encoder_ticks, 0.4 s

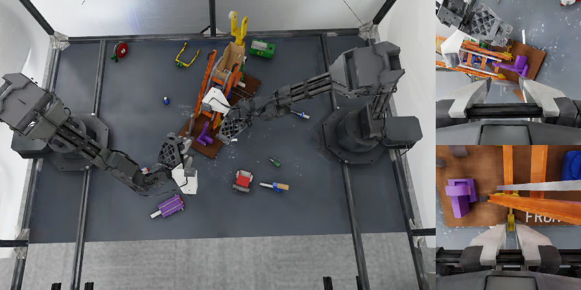R joints -4 19 23 -16 35 43, 41 -48 31, 15 23 -96, 84 -54 0, 9. L joints -33 12 33 74 64 -61, -51 78 119, 64 -56 -53, -62 4 -79, 48. Camera -319 -13 968, 30 1 -95, -2 -100 -1
2008,2260,2305,1868,2445,2542,9,1668,2181,2418,2886,2780,1349,48

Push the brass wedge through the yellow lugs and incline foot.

2002,2269,2293,1871,2447,2534,0,1668,2181,2418,2886,2780,1349,48
